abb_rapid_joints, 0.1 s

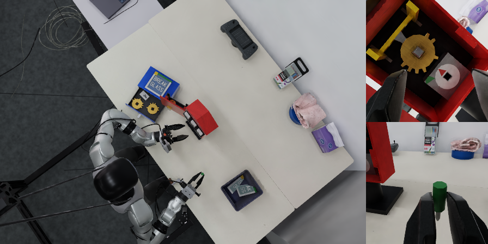R joints 18 -39 3 -37 34 0 -8, 274 -173 142, 98 21 -1, 21 -98 -2, 11. L joints -50 49 -77 -19 -10 18 54, 329 26 147, 88 -44 16, -18 -63 -76, 58. Camera 229 -99 1504, 9 12 -99, 80 -60 0
T_ROB_R: MoveAbsJ [18.1,-39.1,3.4,-36.8,34.4,0.0,-8.0], vmax, fine, tool0;
T_ROB_R: g_MoveTo 10.6;
T_ROB_L: MoveAbsJ [-50.0,48.6,-77.4,-18.6,-10.0,18.0,53.8], vmax, fine, tool0;
T_ROB_L: g_MoveTo 57.8;

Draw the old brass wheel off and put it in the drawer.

T_ROB_R: MoveAbsJ [18.7,-39.7,2.4,-36.7,34.6,-0.3,-7.6], vmax, fine, tool0;
T_ROB_R: g_MoveTo 0.0;
T_ROB_L: MoveAbsJ [-51.6,43.5,-74.7,-15.8,-11.3,21.9,56.2], vmax, fine, tool0;
T_ROB_L: g_MoveTo 58.5;
